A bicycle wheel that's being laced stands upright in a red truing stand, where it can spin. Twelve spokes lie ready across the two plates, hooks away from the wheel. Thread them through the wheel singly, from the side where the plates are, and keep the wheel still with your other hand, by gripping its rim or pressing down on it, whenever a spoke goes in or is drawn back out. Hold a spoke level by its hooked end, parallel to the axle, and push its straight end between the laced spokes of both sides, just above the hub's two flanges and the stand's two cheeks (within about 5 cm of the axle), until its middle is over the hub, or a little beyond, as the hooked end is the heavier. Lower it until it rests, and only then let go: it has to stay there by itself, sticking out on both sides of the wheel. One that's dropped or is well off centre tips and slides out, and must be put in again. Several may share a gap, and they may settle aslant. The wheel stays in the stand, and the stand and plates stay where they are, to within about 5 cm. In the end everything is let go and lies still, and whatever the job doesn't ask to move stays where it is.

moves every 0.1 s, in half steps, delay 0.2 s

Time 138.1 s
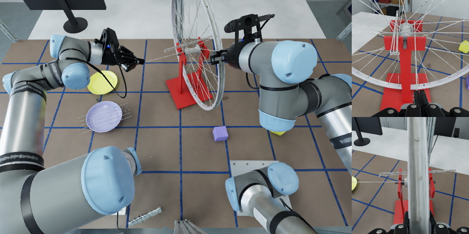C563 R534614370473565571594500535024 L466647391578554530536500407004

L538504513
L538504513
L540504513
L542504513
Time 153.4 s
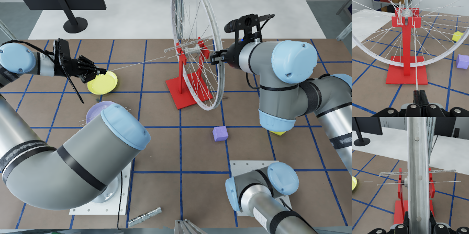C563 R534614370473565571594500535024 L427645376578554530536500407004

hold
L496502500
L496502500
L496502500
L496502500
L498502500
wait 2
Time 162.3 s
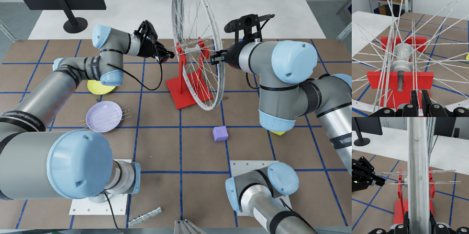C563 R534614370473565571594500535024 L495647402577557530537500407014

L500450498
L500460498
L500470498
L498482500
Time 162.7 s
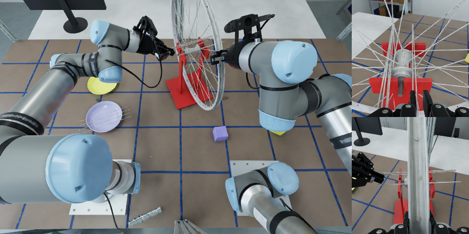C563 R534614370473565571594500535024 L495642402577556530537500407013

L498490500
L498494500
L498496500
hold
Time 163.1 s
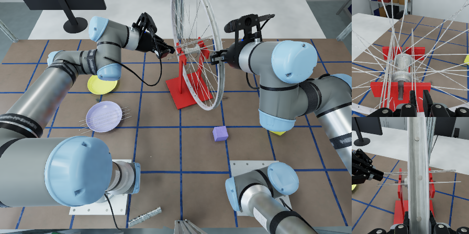C563 R534614370473565571594500535024 L495640402577556530536500407013

hold
hold
L494504504500498502500
L480516512
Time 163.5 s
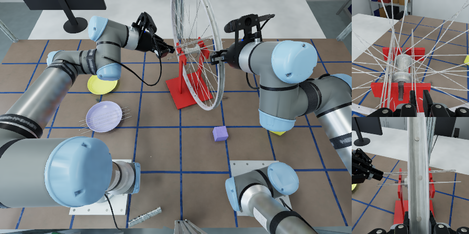C563 R534614370473565571594500535024 L495640402577556530537500407013

L454534525498496508500
L423558539498494512500
L387586552496494516500
L351610560496492518500
L317630561494492520500
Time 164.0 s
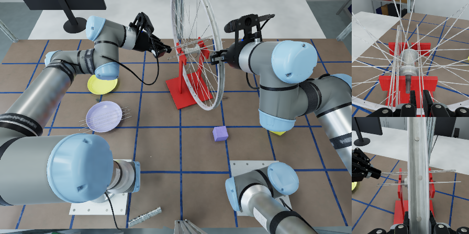C563 R534614370473565571594500535024 L487645406574559532539502408013

L287648555492492522500
L329620539492494516500
L310628527492496516500
L292638511490496516500
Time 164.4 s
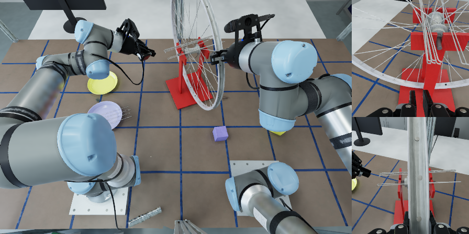C563 R534614370473565571594500535024 L467659413568565533541503409013

L264654494488498516500
L308626489490498512500
L298632469488500510500
L291636447488502506500
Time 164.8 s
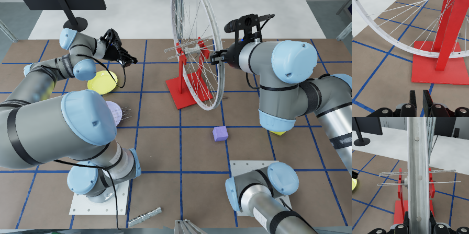C563 R534614370473565571594500535024 L439676414562571531542503409013

L335608450490502504500
L321616431490502500500
L319620409490504496500
L308626385492504492500
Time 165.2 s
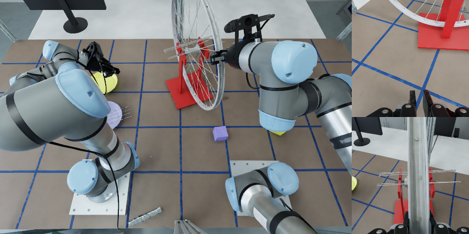C563 R534614370473565571594500535024 L416690409561574528542500409013

L351600402494504494500
L358596388496504490500
L370590376500504486500
L374588362502506482500
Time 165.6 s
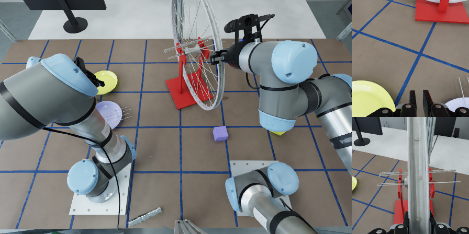C563 R534614370473565571594500535024 L396703396563573525540497409013

L384584352506506480500
L400574349510504478500
L418562357512504476500
L436550369514502478500
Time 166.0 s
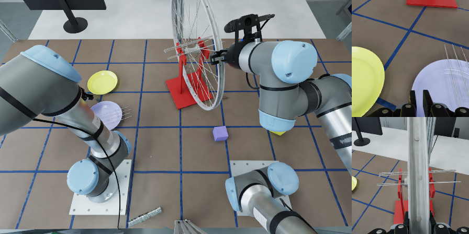C563 R534614370473565571594500535024 L382712382568569525538496408013

L452538385516502478500
L465530403516500482500
L477522422514500484500
L485514444510500488500
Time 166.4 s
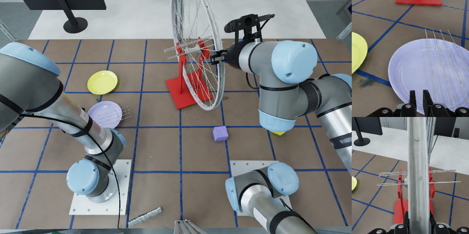C563 R534614370473565571594500535024 L374718367574561528537498407013

L493510464506500492500
L498506478
L502504488
L502504494
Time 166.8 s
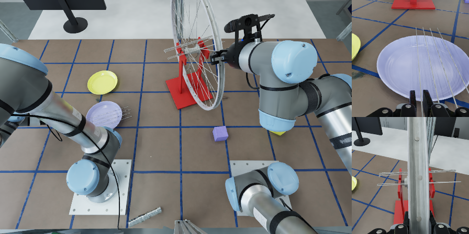C563 R534614370473565571594500535024 L372719360577556531537500407013

L504504496
L504504498
L504502498
hold
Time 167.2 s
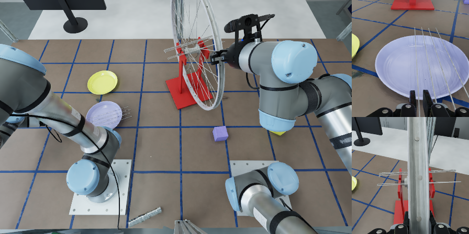C563 R534614370473565571594500535024 L372719360577556531537500407013

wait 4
L498510500
L498530500
L498540500
L500534500
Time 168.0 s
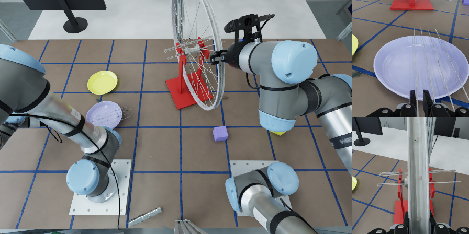C563 R534614370473565571594500535024 L372721359577556531537500407013

L500524500
L500514502
L500508502
L500504502
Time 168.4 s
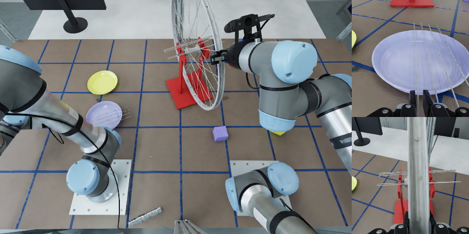C563 R534614370473565571594500535024 L372724359577556531537500407013

hold
hold
hold
hold
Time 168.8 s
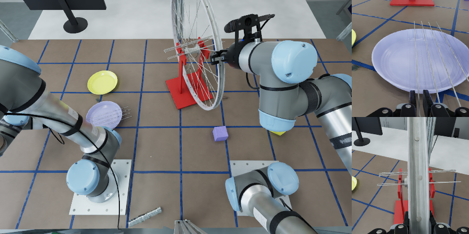C563 R534614370473565571594500535024 L372725360577556531537500407013

L500498500500500500486
L500498500500500500486
L500498500500500500486
hold
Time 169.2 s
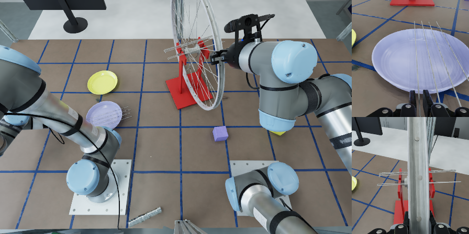C563 R534614370473565571594500535024 L372725360577556531537500407013

L498498500500500500495
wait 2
L500488506
L510456524
L529406550500500502496
L557346575
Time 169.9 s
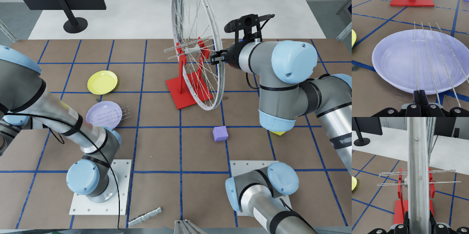C563 R534614370473565571594500535024 L372724360577555531537500407004

L593288595
L583320579
L619286578
L655260570
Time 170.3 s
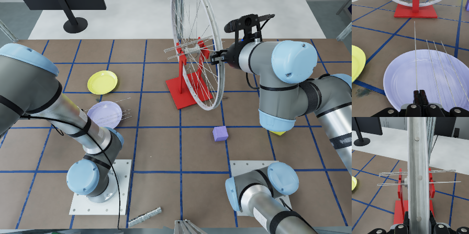C563 R534614370473565571594500535024 L381702370577556531537500407004

L633304552
L669282539
L628342522
L658324510500502498496
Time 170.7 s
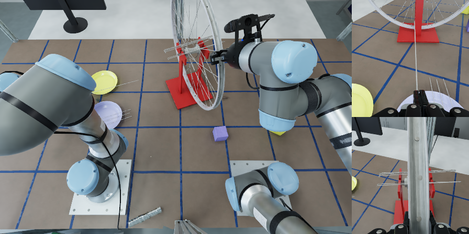C563 R534614370473565571594500535024 L397676378577556531537500407004

L672322493502502496496
L678326483
L652356478
L608402480
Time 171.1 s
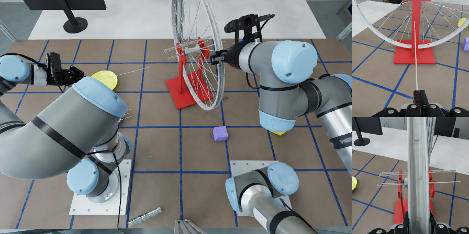C563 R534614370473565571594500535024 L414658378577556531537500407004

L566442487
L534470491
L516486496
L506494498
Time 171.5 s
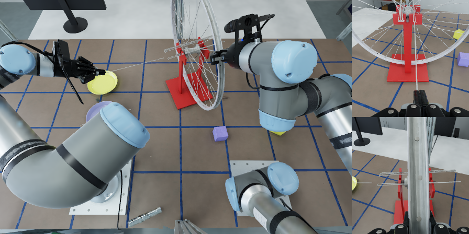C563 R534614370473565571594500535024 L427646376578555531537500407004

hold
hold
hold
hold
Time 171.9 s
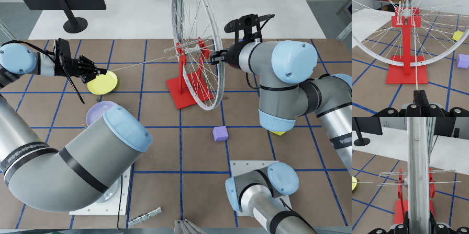C563 R534614370473565571594500535024 L428645376578555531537500407004

L510502506
L522502510
L532502514
L540502515
L544502515
L546502517
L546502517
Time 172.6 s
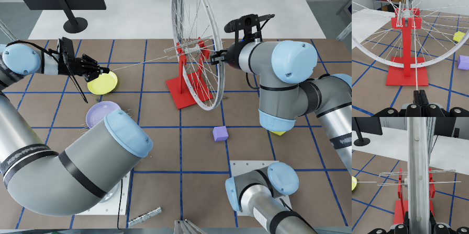C563 R534614370473565571594500535024 L431645377578555531537500407004

L544502515
L544502515
L544502515
L544502515
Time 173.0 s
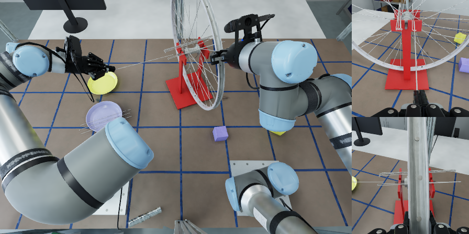C563 R534614370473565571594500535024 L437645380578555531537500407004

L546502515
L546504517
L546504517
L546504517
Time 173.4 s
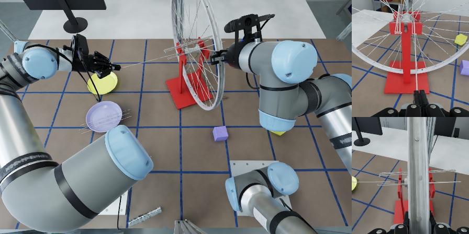C563 R534614370473565571594500535024 L442645382578555531537500407004

L544502515
L544502515
L544502515
L544502515
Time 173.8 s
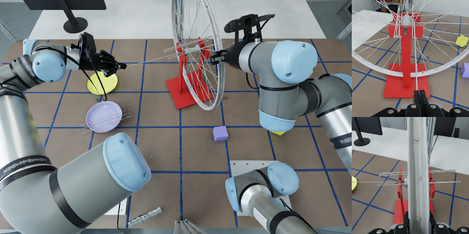C563 R534614370473565571594500535024 L448645384578555531537500407004

L546504517
L546504517
L546504517
L546504517
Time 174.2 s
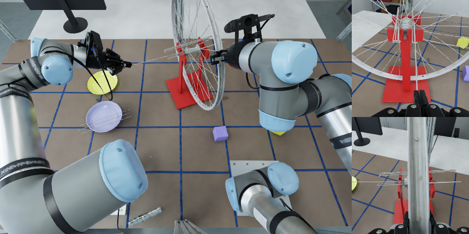C563 R534614370473565571594500535024 L453645386578555531537501407004

L544504515
L544504515
L544504515
L544502515
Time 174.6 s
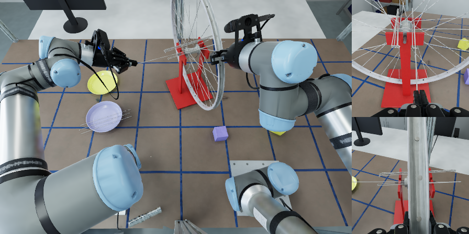C563 R534614370473565571594500535024 L458645388578555531537500407004

L546502517500500498496
L546502517
L546504517
L546504517
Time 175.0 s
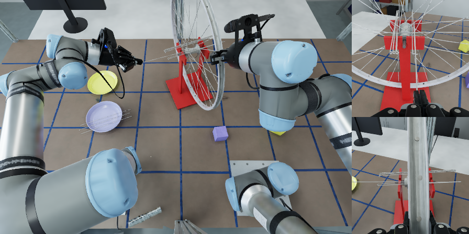C563 R534614370473565571594500535024 L465645390578554531537500407004

L544504515
L544504515
L544504515
L544504515
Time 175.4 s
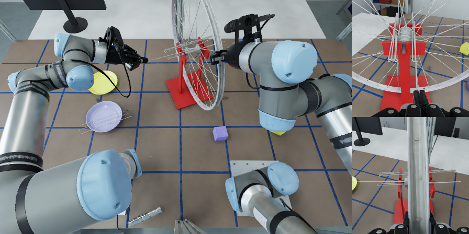C563 R534614370473565571594500535024 L469645392578554531537500407004

L544504517
L546504517
L546504517
L546504517
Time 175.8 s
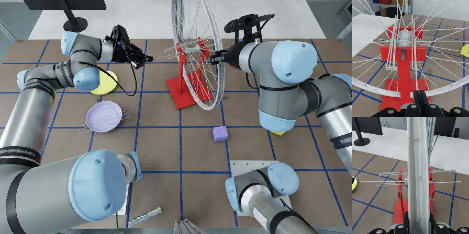C563 R534614370473565571594500535024 L475645394578554531537500407004

L542504515
L542502517
L542502517
L542502517
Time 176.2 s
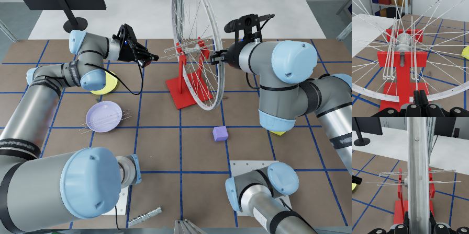C563 R534614370473565571594500535024 L480646396578554531537500407004

L542502517
L540502515
L536502513
L532502514
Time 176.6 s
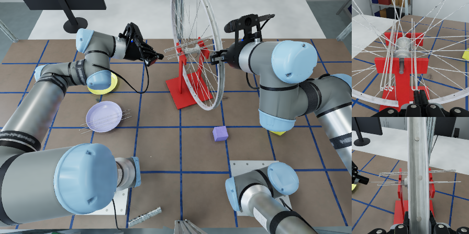C563 R534614370473565571594500535024 L485646398578554531537500407004

L530502512
L526502512
L524502510
L522502510
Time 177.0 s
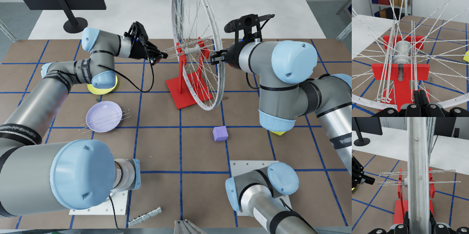C563 R534614370473565571594500535024 L490646399578554531537500407004

L518502508
L514502510
L510504510
L508504512
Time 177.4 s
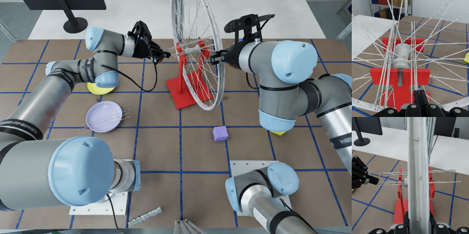C563 R534614370473565571594500535024 L492646400578554531537500407004

L506506512
L506506512
L506506510
L506506510
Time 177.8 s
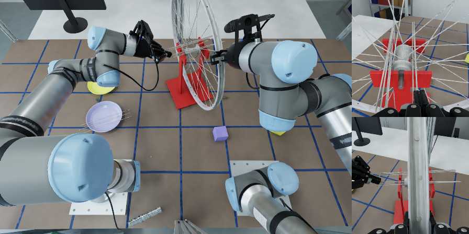C563 R534614370473565571594500535024 L493646401578554531537500407004

L504504510
L504504508
L504504508
L504504508
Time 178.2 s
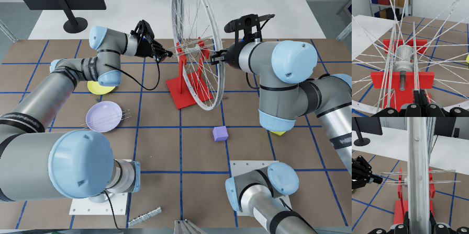C563 R534614370473565571594500535024 L494647402578554531537500407004

L504504508
L502504508
L502506506
L502508506498498502495
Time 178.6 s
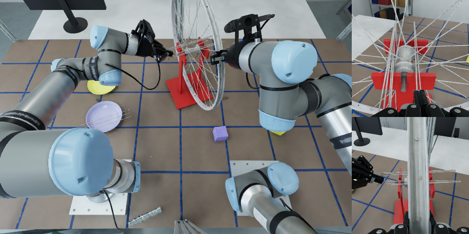C563 R534614370473565571594500535024 L494647403578554531537500407004

L502508504
L502508502498498504495
L502506502
L500506502
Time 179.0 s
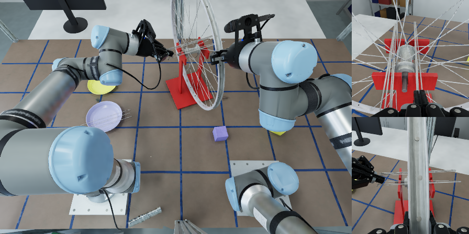C563 R534614370473565571594500535024 L494648404578555531537500407004

L500504502
hold
hold
hold
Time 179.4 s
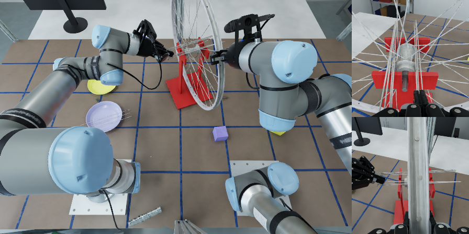C563 R534614370473565571594500535024 L495648404577556531537500407004

hold
L500500500500500500514
L500500500500500500509
L500488500500500500509
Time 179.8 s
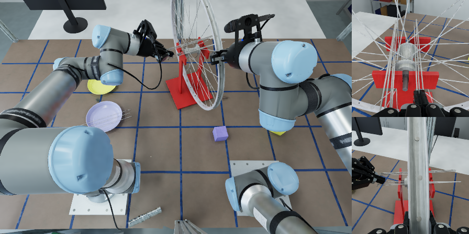C563 R534614370473565571594500535024 L495648404577556531537500407004

L500476500500500500509
L500464500
L500454498
L500450498
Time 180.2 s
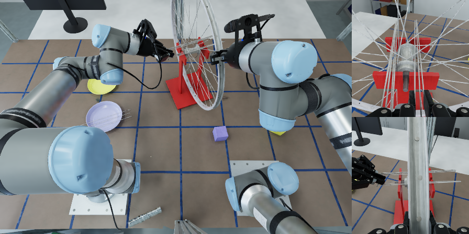C563 R534614370473565571594500535024 L495646404577556531537500407013

L500460498
L500472498
L500482498
L500490498
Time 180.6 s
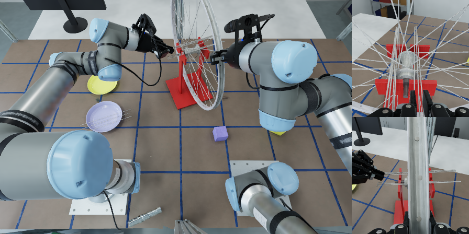C563 R534614370473565571594500535024 L495642404577556531537500407013

L500494498
hold
hold
hold
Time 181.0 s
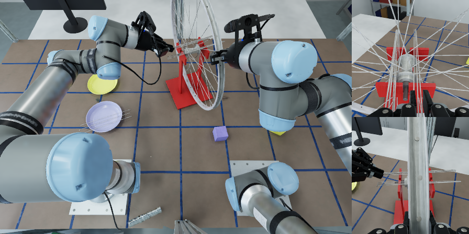C563 R534614370473565571594500535024 L495640404577556531537500407013

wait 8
L494506504
L478516512500500502500
L450534525500498506500
L417558537498494510500
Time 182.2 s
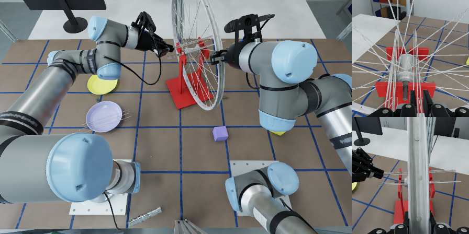C563 R534614370473565571594500535024 L494641404577556531537500407013

L379582550498492516500
L343606554496490520500
L309626555496490522500
L279644547494490524500
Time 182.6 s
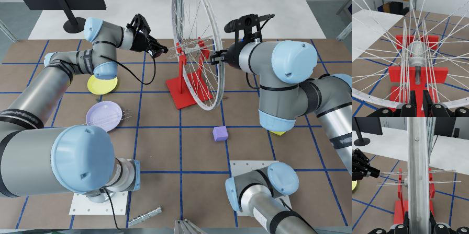C563 R534614370473565571594500535024 L484648409573560533539502408013

L320614533494494518500
L304624519492494518500
L286634501490496518500
L328608495492496514500
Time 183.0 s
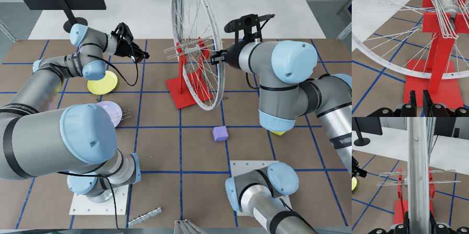C563 R534614370473565571594500535024 L460664414567567534542503410013

L304622477490498512500
L289630455488498510500
L329604459490500508500
L313616437490500506500
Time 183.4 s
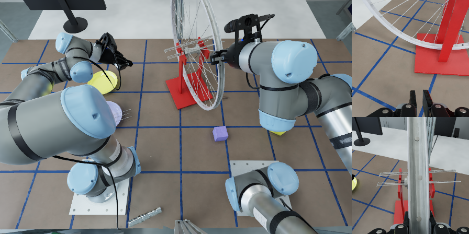C563 R534614370473565571594500535024 L433680413561572532544502410013

L307620415490502502500
L294630387490504498500
L341602404492502498500
L346600386494504494500
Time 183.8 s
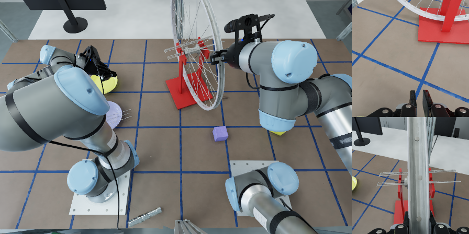C563 R534614370473565571594500535024 L410695404560575528543499410013

L358594372496504490500
L362594354498506486500
L372588340502506482500
L390578336506506478500
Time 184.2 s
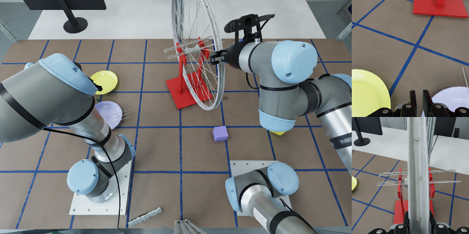C563 R534614370473565571594500535024 L394706391563574526542496409013

L410566339510504478500
L430552351514504476500
L448540365516502478500
L462530383518502480500
